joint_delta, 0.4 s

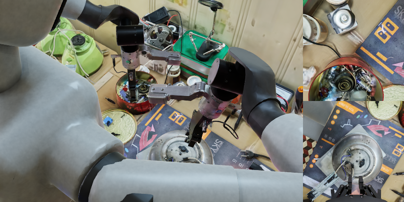R joints 86 57 -104 -111 16 22 65, 319 -155 230, -12 22 -97, 89 46 0, 14. L joints -81 19 127 -66 -96 50 -3, 444 149 68, 0 -1 -100, -75 -66 1, 66. Camera -109 -360 996, 48 37 -80, 61 -79 0

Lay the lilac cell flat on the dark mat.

R500500500500500500500499 L519490491554457518525500
